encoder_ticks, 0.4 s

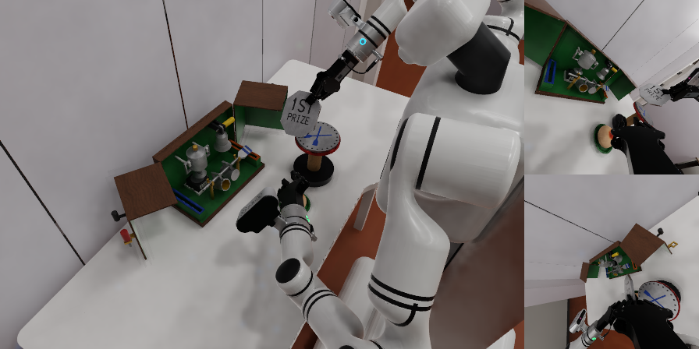R joints 43 39 21 129 26 -8 -49, 301 -115 249, 39 60 -70, -19 -69 -70, 6. L joints 9 -92 -45 -92 36 -25 78, 268 37 135, 49 -81 -32, -45 -55 71, 23. Camera 6 583 849, 34 -56 -76, -85 -53 0
2539,2489,2282,3515,2346,1957,1487,6,2153,1002,1541,1002,2461,1759,2940,23

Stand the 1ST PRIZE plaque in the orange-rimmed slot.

2903,2628,2168,3496,2500,1659,1507,0,2164,922,1540,1126,2381,1621,2906,22
